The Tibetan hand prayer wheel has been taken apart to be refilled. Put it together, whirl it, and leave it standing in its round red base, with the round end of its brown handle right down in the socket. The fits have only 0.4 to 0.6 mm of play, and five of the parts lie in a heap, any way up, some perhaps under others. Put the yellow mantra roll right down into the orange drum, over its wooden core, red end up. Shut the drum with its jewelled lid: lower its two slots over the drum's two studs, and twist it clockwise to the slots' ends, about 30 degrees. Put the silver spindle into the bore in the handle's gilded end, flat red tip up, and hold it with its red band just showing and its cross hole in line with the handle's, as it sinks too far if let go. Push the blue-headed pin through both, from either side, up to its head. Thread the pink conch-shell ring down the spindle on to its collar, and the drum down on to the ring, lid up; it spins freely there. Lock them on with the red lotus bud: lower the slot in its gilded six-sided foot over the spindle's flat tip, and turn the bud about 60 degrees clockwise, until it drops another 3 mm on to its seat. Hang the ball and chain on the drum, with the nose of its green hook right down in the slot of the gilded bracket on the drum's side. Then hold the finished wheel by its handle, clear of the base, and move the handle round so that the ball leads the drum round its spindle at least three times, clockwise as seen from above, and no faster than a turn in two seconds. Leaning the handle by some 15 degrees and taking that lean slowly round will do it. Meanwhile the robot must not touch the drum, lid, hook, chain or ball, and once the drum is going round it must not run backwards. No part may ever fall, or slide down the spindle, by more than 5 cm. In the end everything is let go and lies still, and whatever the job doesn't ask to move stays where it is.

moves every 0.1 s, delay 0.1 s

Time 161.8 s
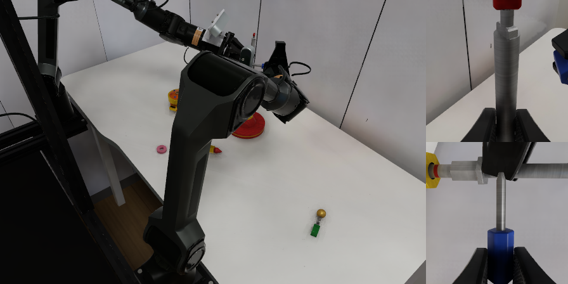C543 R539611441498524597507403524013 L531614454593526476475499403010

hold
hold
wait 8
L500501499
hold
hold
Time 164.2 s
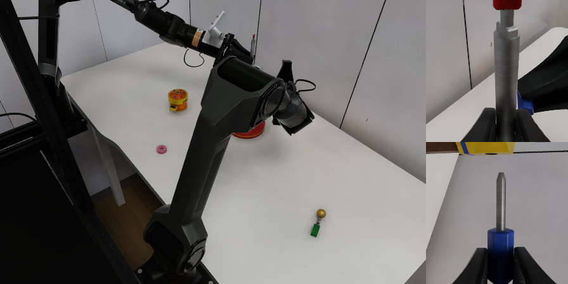C543 R546627445498529596508405529013 L531614454594526476475499403010

R502501512504499499490
R501500511503499499490
R499496509504498499490
R497494509504498499490
R496494509504499499490
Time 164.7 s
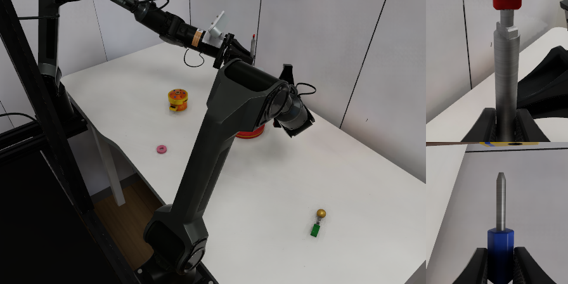C543 R547631448498530596508405530013 L531614454594526476475499403010

R495494508503499499490
R493493508503499499490
R492492507503499499490
R494493506503499499490
R497494504
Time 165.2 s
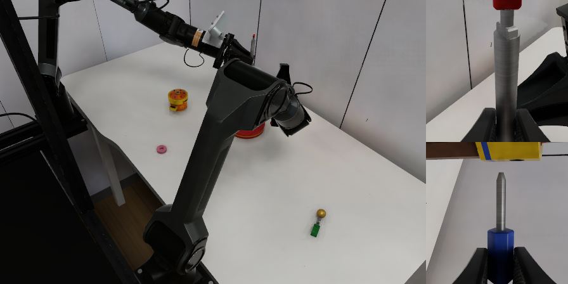C543 R545632449497529596508405529013 L531614454594526476475499403010

R498494503
R498494502
R499494502
R499494502
R498495502
R498495502
R498496502
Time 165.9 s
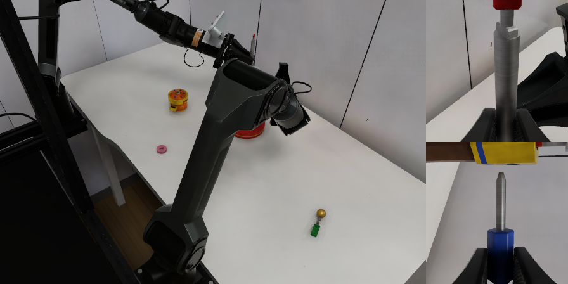C543 R545631450498528596507404528013 L531614454594526476475499403010

R499497501
R500498501
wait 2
R500498500
R500496501
R500497501
R501497500
R501497500
R501497500
R501497500
R501497500
R501497500
R501498500
hold
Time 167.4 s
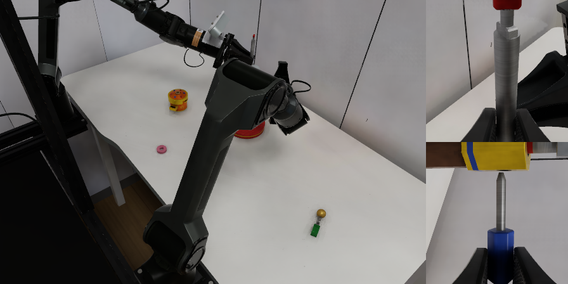C543 R545630450497527596507404527013 L531614454594526476475499403010

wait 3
R499501500
R498501500
R497501500
R495501500
R495502500
R494503500
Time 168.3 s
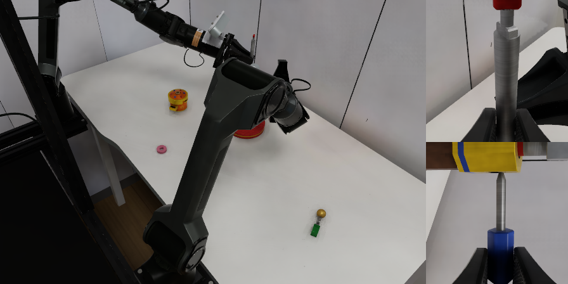C543 R544629451497526596507404526013 L531614454594526476475499403010

R493504501
R492505501
R490505501
R489505501
R488505501
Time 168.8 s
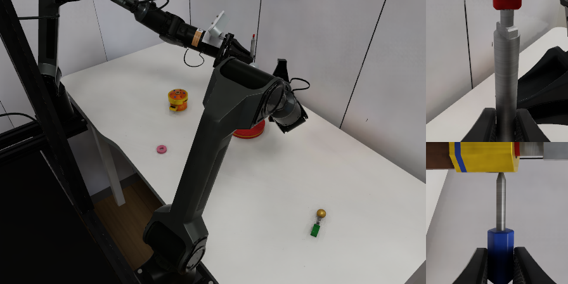C543 R544629451498526597507404526013 L531614454594526476475499403010

R487505501
R485505502
R484505502
R483505503
R482505503
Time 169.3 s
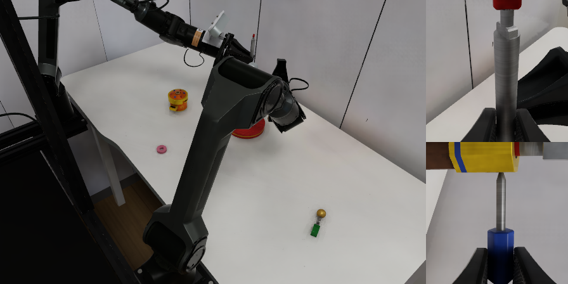C543 R544629451500526596507404526013 L531615454594526476476499403010

R483505503
R483505503500497501490
R482505503500497501490
R482505503499496501490
R483505503499496500490
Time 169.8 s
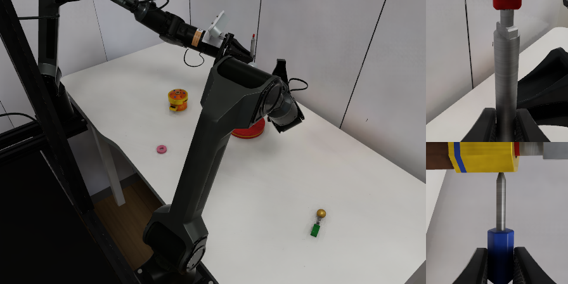C543 R544629451501526597508404526013 L531615454594526476476499403010

R483505503499496500490
R484504502500496501490
R485504503500496500490
R486503503500496500490
R486503503500496499490
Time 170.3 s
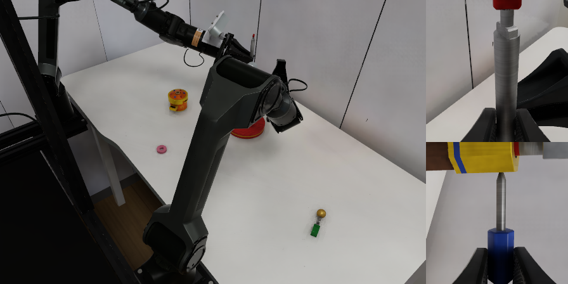C543 R544629451502526596510404526013 L531615454594526476476499403010

R486503503500495499490
R486503503500495499490
R486503503500495500490
R486503503500495499490
R486503503500495499490
R486503503500495499490
R486503503500495499490
R492502501500497500490
R496502500500498500490
R499502499500499500490
R502501499
R505501498500500500490
R507501497500501500490
R509500497
R508501497
R508501497
R507502499499498499490
R506504500499495498490
R506503500499495498490
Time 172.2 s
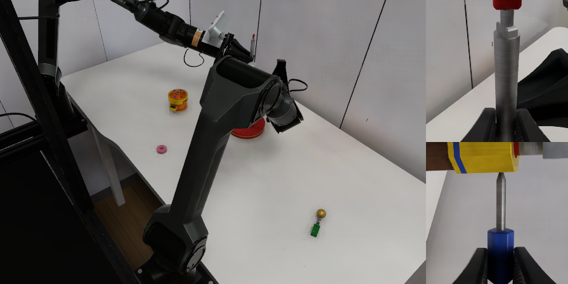C543 R544629451502526596509404526013 L531615454594526476476499403010

R506503499500497499490
R505504499
R506504499
R506504499
R506504499
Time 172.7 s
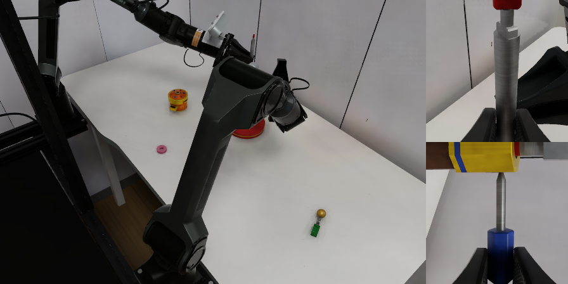C543 R544629451499527596507404527013 L531615454594526476475499403010

R505503499
R505503499
R508500498
R511500497499503500490 L500499502
R511500497499503500490 L500499502
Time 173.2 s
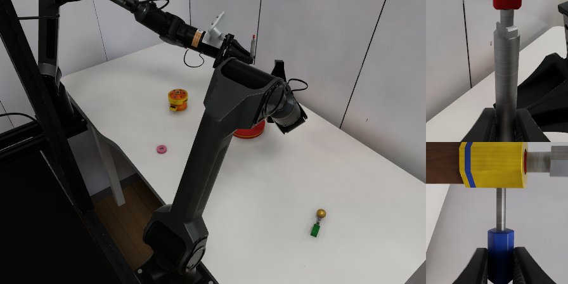C543 R542630451495526596506404527013 L531615454593526476475499403010

R509500498499503500490 L500499502
R508500498499503499490
R506500499 L500499501
R504499499
R503499500
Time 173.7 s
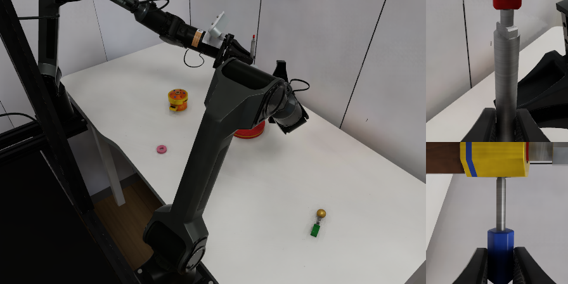C543 R544630451496527596506404527013 L531615454593526476475499403010

R502499500
hold
R499497500
R499497500
R499497500
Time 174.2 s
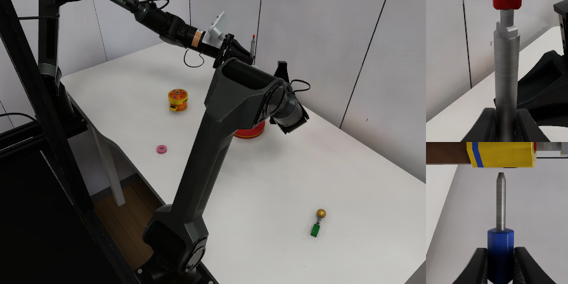C543 R545631451498528596506404528013 L531615454593526476475499403010

R499497500
R499497500
R499497500
R498498500
hold
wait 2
